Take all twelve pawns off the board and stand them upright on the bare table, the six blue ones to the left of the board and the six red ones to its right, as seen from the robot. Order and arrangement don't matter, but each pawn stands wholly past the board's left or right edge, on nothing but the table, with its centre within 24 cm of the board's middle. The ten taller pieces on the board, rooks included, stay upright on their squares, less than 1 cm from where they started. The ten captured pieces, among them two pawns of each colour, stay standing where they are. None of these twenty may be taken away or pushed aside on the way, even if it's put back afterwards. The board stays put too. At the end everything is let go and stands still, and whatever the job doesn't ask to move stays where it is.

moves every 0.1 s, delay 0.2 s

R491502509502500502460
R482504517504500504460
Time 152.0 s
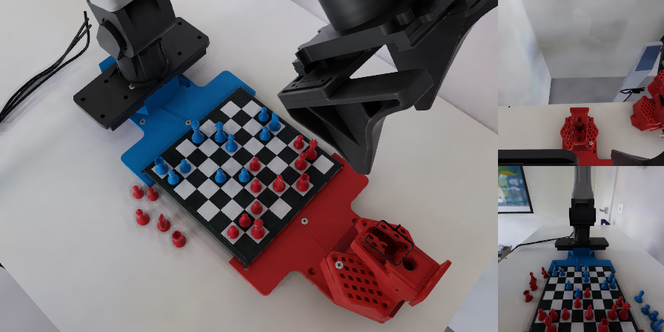C563 R529571292554566448432497426073

R471519530512499510460
R466535538518498515481
R461553538524499521500
R457564535527501524500
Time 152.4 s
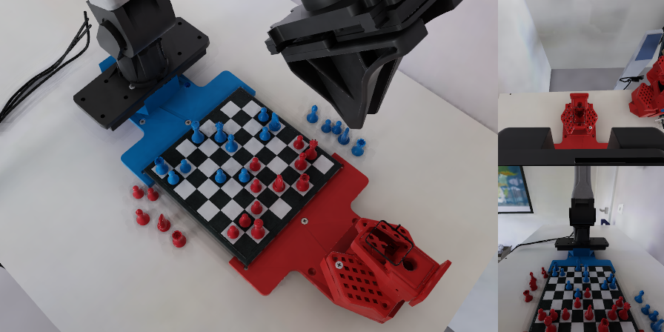C563 R523573298549573453433497426016

R455565537527500525500
R455563540526498525500
R456558543525497524500
R456554544525497523500
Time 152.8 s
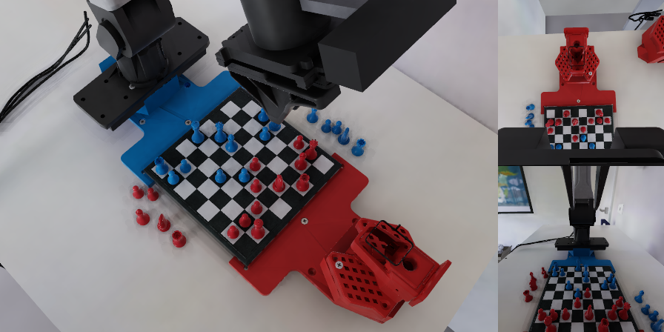C563 R509590309528592474432499427019

R463544537521498519500
R470534530517499515500
R484521518509499509500
R493514511504499506500
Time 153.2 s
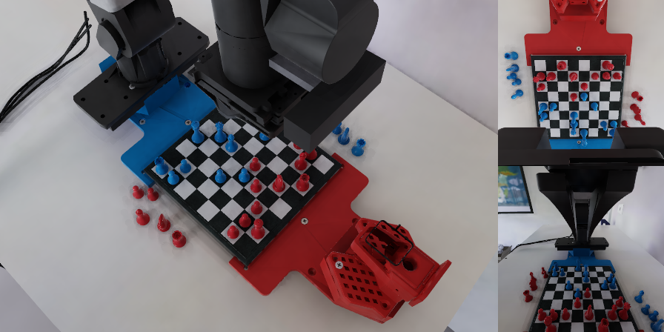C563 R497604321506600495433500425019

R496510507503499504500
R496509507503499504500
R494509507503500504500
R494509507503500504500
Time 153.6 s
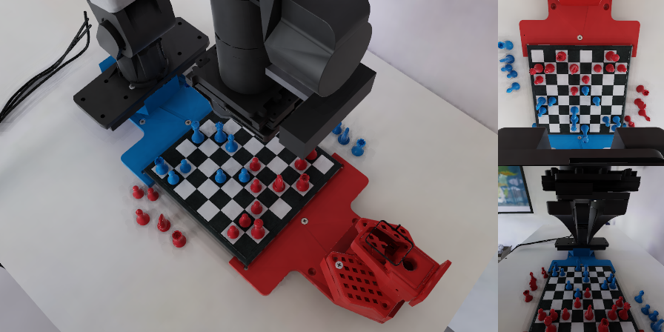C563 R496607322504600497434500425019

R494509507503500504500
R494509507503500504500
R495506505503500503500
R497503502
R498502501
